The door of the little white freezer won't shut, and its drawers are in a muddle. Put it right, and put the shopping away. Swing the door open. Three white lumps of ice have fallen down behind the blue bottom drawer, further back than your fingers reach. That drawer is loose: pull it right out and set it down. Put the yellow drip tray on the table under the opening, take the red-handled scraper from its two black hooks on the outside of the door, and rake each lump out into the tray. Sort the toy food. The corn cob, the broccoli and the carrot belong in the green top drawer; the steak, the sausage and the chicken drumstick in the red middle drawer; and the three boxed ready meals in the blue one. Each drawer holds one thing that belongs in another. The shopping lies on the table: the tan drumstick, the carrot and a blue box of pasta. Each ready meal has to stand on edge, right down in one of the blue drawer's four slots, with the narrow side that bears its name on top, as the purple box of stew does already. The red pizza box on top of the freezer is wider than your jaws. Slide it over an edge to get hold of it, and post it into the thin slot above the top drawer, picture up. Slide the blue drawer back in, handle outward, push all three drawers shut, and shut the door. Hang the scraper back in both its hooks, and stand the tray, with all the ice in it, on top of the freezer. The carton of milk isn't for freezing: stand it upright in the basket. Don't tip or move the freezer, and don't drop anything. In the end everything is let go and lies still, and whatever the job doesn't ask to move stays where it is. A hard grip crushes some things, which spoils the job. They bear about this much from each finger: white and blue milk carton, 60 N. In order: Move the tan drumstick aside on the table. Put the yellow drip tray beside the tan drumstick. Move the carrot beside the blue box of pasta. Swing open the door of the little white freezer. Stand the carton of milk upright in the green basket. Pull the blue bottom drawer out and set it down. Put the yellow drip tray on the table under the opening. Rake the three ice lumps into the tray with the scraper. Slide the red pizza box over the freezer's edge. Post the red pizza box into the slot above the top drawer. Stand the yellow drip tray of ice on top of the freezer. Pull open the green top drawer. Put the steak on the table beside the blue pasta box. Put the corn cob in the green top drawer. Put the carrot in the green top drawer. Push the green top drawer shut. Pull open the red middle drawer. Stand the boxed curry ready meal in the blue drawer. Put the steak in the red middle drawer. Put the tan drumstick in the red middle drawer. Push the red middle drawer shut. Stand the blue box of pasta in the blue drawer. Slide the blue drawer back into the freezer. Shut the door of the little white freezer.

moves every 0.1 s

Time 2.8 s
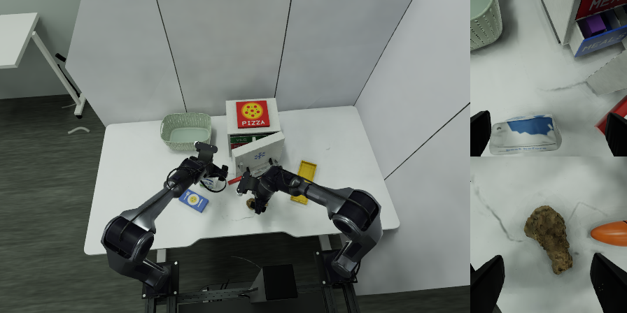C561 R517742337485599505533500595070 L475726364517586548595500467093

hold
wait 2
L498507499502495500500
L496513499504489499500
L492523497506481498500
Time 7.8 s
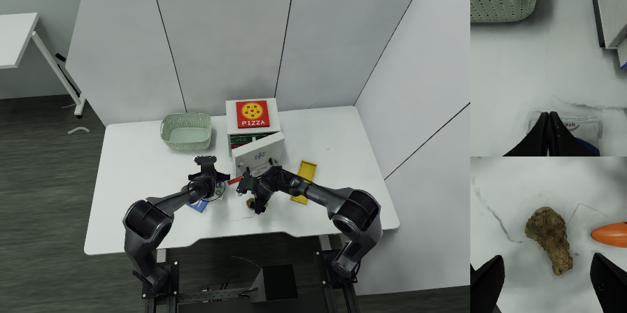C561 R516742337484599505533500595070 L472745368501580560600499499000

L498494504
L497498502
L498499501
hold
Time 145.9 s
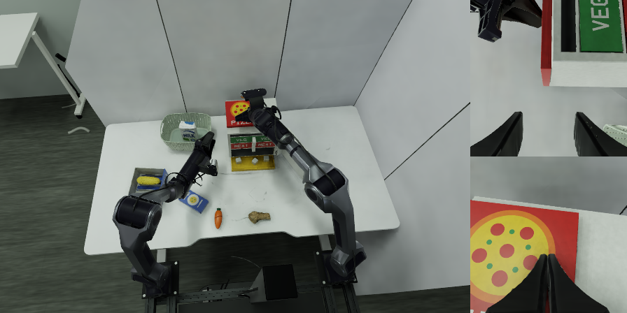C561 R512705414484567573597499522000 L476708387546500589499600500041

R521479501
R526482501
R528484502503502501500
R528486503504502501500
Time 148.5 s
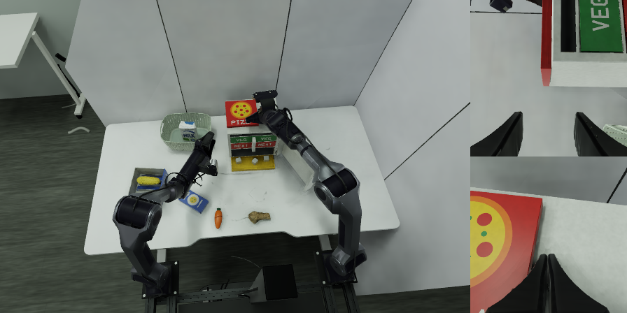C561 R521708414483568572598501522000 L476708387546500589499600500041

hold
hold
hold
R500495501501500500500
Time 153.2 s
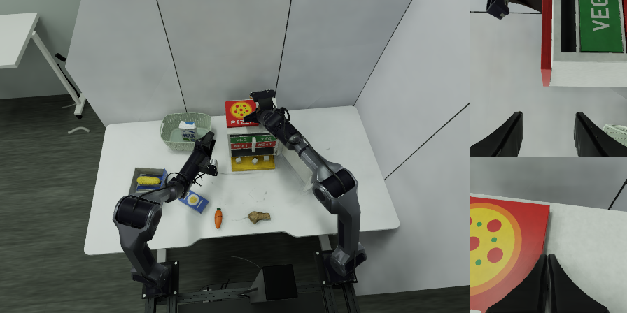C561 R519707415484566574598500522000 L476708387546500589499600500041

R491501500
R490502500
R489502500
R489503499
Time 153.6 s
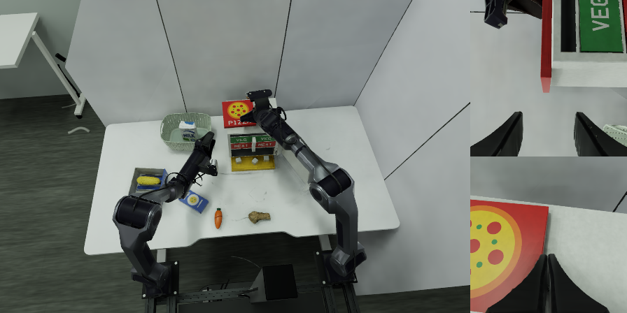C561 R516706415484566574598500521000 L476708387546500589499600500041

R489503499498500500500
R489503499
R489503499
R489503498
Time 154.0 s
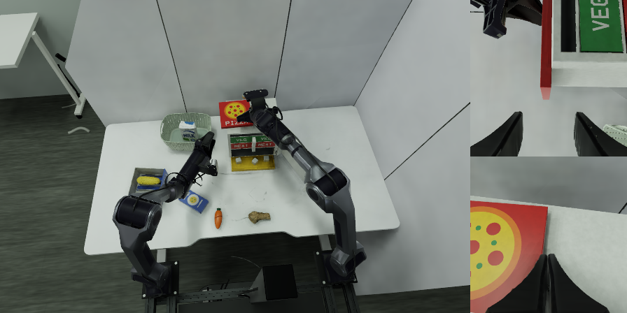C561 R513706415484566573598500521000 L476708387546500589499600500041

R488503498
R488503499
R492503499
R496503499
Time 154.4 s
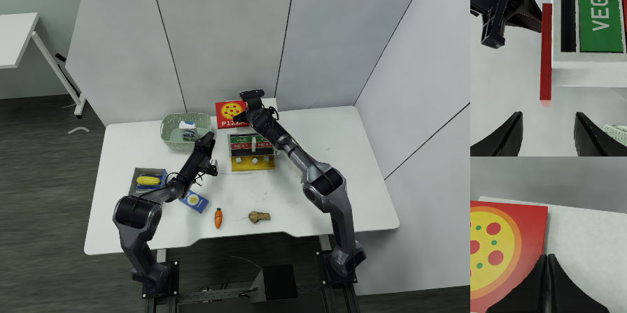C561 R510706414484566573598500522000 L476708387546500589499600500041

R498503499
R499503499
R499503499
R499503499
R499503500
R499503500
R499503500
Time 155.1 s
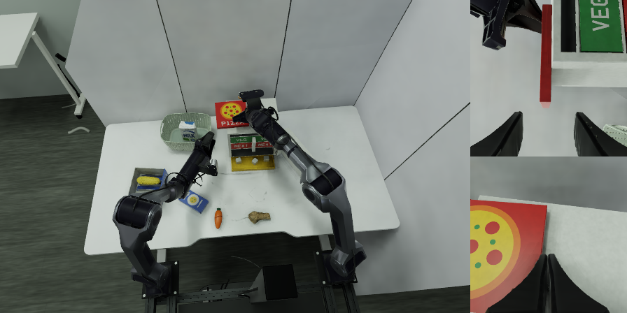C561 R510707414484567573598500521000 L476708387546500589499600500041

hold
hold
hold
hold
R504489499 L506498512500499500500
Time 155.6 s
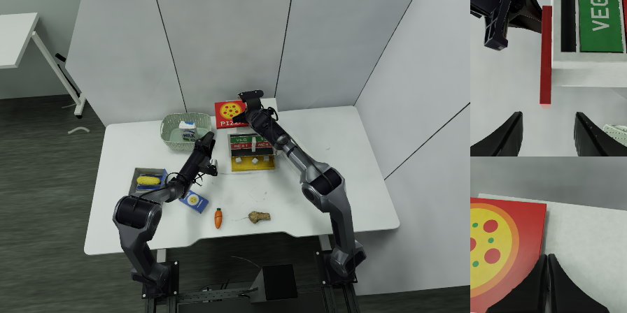C561 R510707414484567573598500521000 L476708387546500589500600501041

R508478499 L512497523500498500500
R519467493501498501514 L517497533500497500495
R529459488502495501507 L517500538499496500495
R538466469505489502516 L516502537499496500500
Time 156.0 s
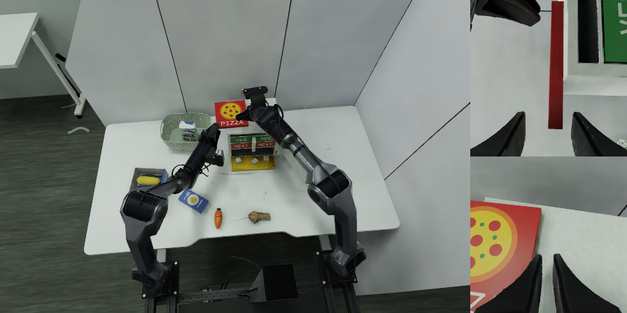C561 R514699410481567571597500525011 L481706397544498590501600502037

R542478454507484503512 L515503535499496501500
R540487443508480504524 L509504523499497501500
R538489441509478505517 L504504513
R538487441510478505524 L501504506
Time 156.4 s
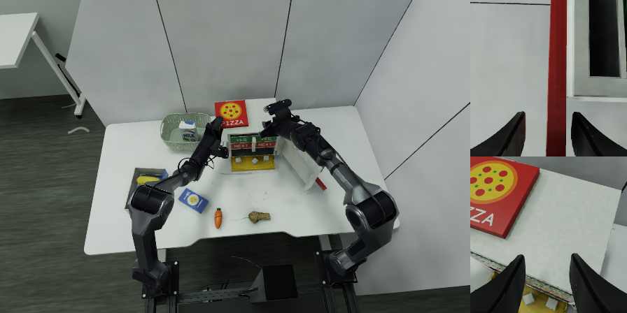C561 R528696391462564567588502547040 L484706403542498591501600502037

R538487442510479504517 L500504504
R526489461509486503508 L500503503
R524490461508486503508 L501503503
R528493454506485503508 L500503503
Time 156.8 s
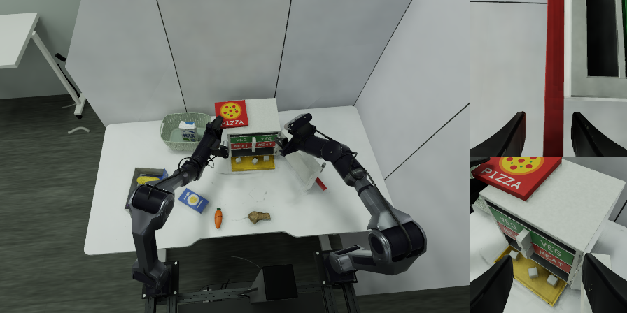C561 R538693376447557563577502563057 L484707404542498591500600502037

R528494454506484502500 L500502502499500501464
R521494460506486502500 L500501501500500500464
R512495476504492502500 L500500500500500500479
R506497488502496502500 L500499500500500500489
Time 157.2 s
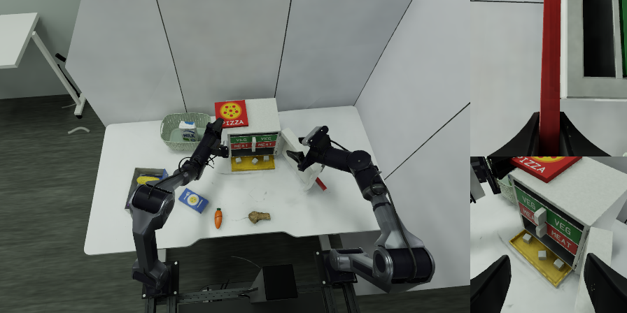C561 R545692365437553557567500574059 L484707404542499591500600501012

R503498495 L500500500500500500489
R502498498 L500500500500500500489
R502498498
R502498498
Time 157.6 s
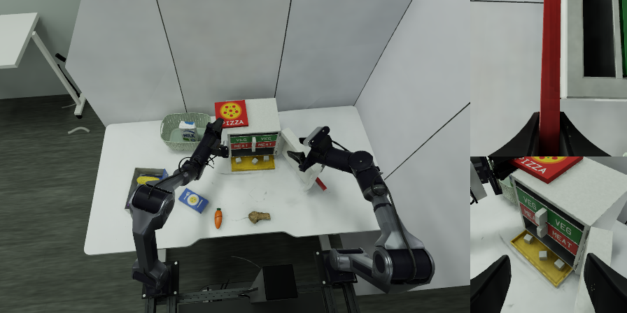C561 R545692365437552558567500574059 L484707404542499591500600501012

R502499499
hold
hold
hold
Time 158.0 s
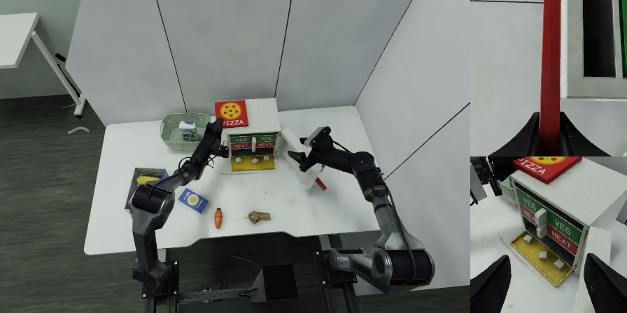C561 R546691365437551558568501574059 L484707404542499591500600501012

hold
L501490491
L502481482499501500490
L509478460496503499490
L515476443494506498490
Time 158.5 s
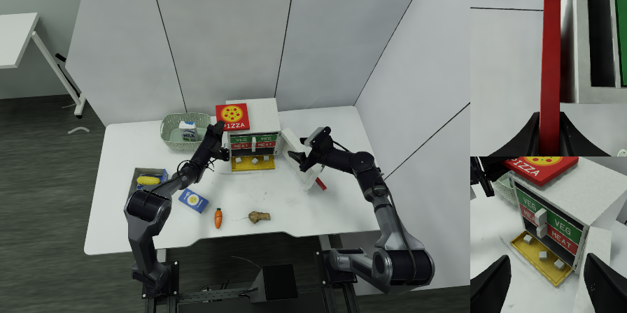C561 R546691365437551558568501574059 L486704397543504590499600496012

L520476431492507497490
L521478427491508497490
L525486427488509496490
L529493430486510496490
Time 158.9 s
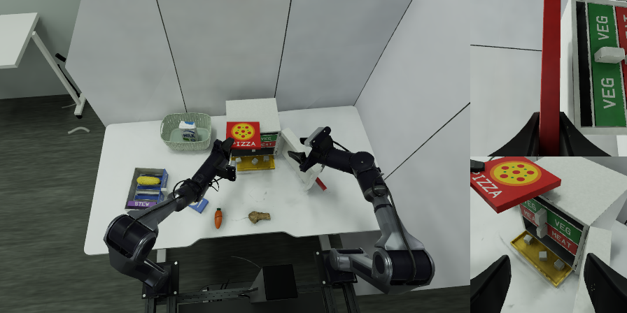C561 R546691365437551558568501574059 L494699376551512585500599486012

L533509449483512496490
L535521467480513496490
L524518494483509496490
L514510513488505497490
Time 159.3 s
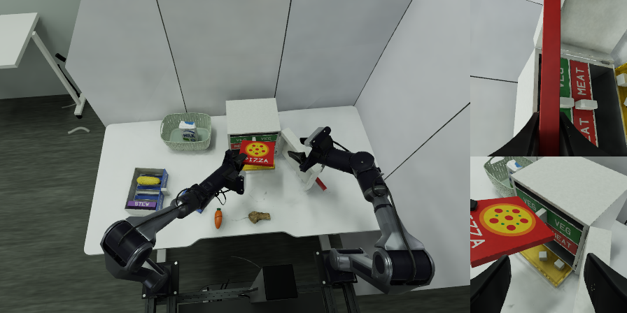C561 R546691365437551558568501574059 L506706364563528573500593464012

L506500514495502497490
L500495510499500497490
L499494504
L500493503
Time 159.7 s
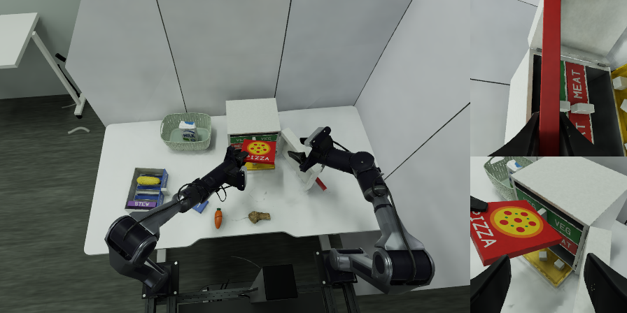C561 R546691365437551558568501574059 L507707366564531571500592461012

L500493503
L500492503
L500493502
L500494501
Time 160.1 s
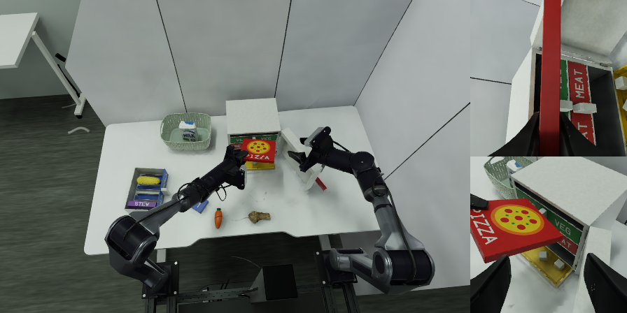C561 R546691365437551558568501574059 L507706367564530571501592461012

L500496501
L500496500
L500497500
L500498500
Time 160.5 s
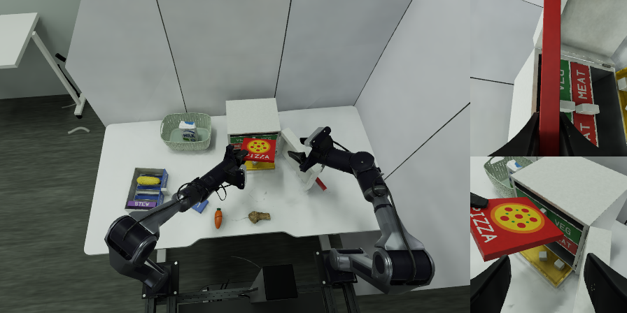C561 R546691365437551558568501574059 L507705367564529571501592462012

hold
hold
L500498503
L500498507
L499498510500499499490
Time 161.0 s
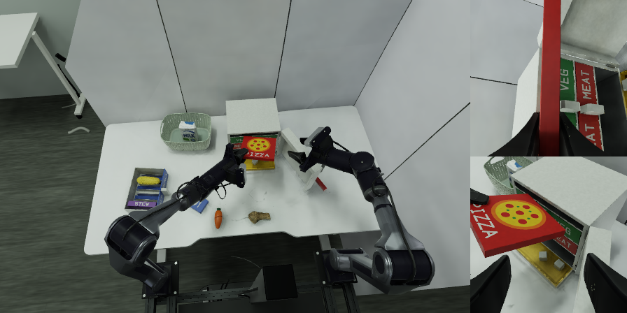C561 R546691365437551558568501574059 L507704368564527572502593463012

L499501511
L500504507
L500504504
L499502504501499501490
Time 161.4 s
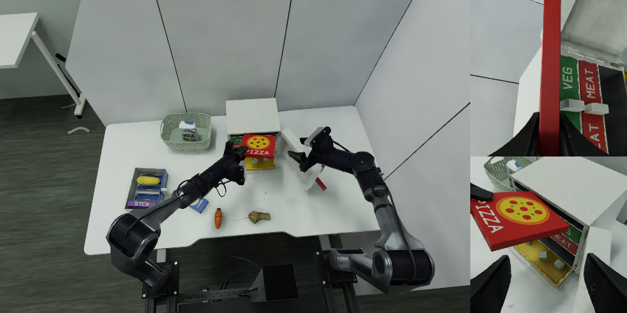C561 R546691365437551558568501574059 L507704370564527572503593462012

L499499503
L500502502506499501490
L500505502509499501490
L500507502513500501490
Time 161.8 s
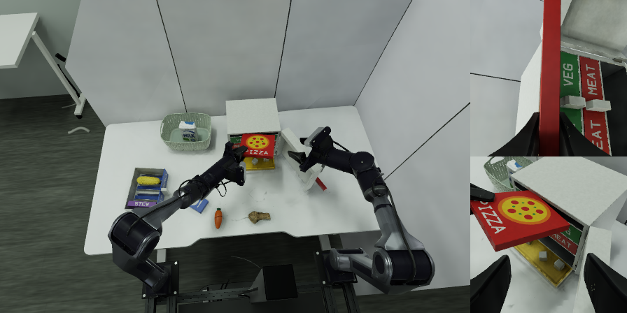C561 R546691365437551558568501574059 L506705371563525574502594467012

L500507502514500500490
L500506502513500499490
L500506503512499500490
L501504502510499500490
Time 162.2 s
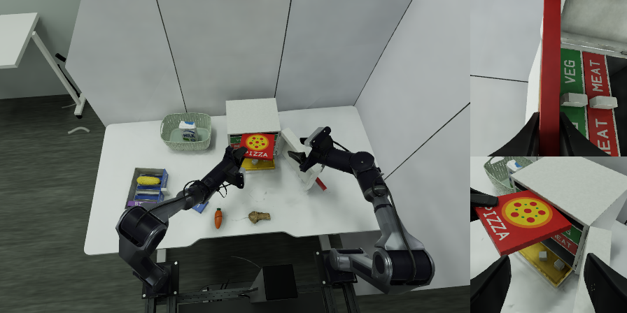C561 R546691365437551558568501574059 L506708372563515576501598479012

L501504502510499500490
L500505502510500500490
L500504501509500500490
L500502500506500500490
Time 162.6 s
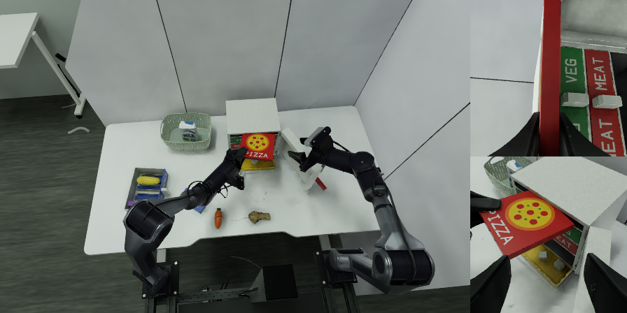C561 R546691365437551558568501574059 L506710373563509577501599488012

L500500499504500500490
hold
hold
hold
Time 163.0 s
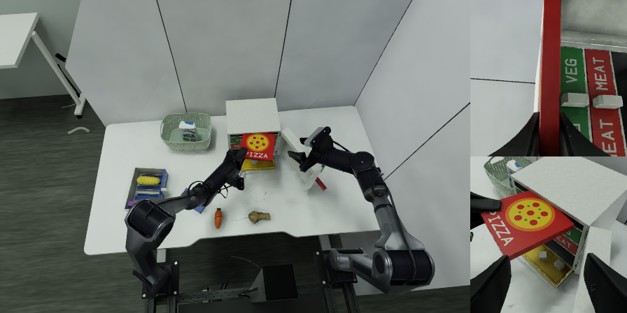C561 R546691365437551558568501574059 L506710373563508577501599489012

hold
L500501508503495500490
L501502517505490500490
L501502527506487500490
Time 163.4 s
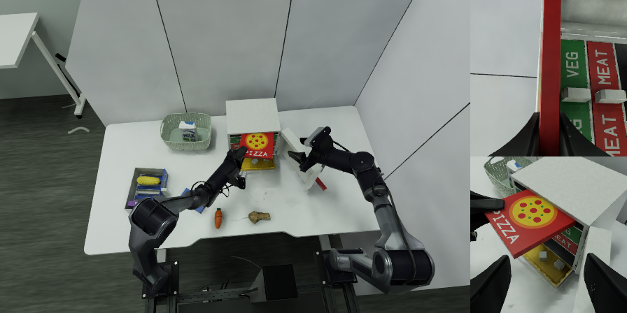C561 R546691365437551558568501574059 L506711376558505581500600493012

L502502533506487500490
L502501535505488500490
L503500535504489500490
L503499522502493499490
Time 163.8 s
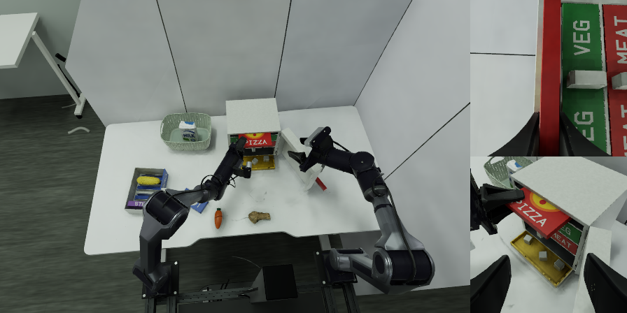C561 R546691365437551558568501574059 L505712387546500589500600499012

L503499510
L504500502
L505499500
L505500500499501500517
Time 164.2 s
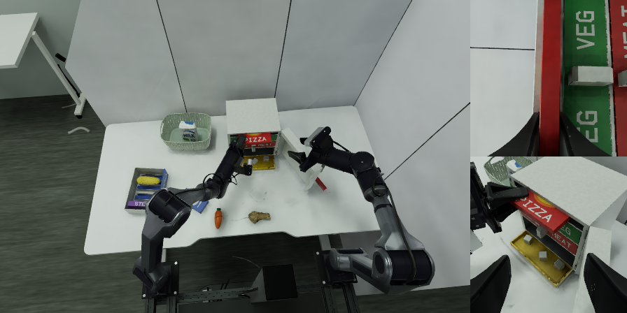C561 R546691365437551558568501574059 L505712389544499590500600500013

L504500500499501500517
L503500500499501500513
L501504499
L501505498
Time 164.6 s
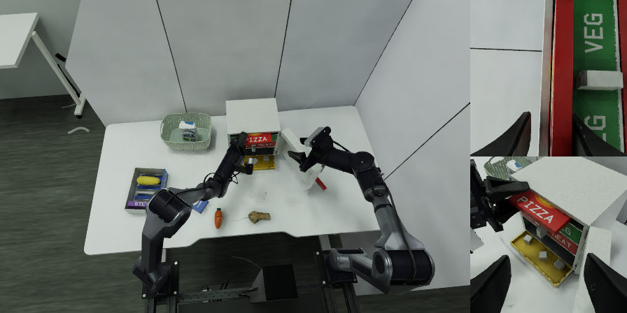C561 R546691365437551558568501574059 L506711389544498590501600502028

L501505498
L500505499
L493505486
L485505473
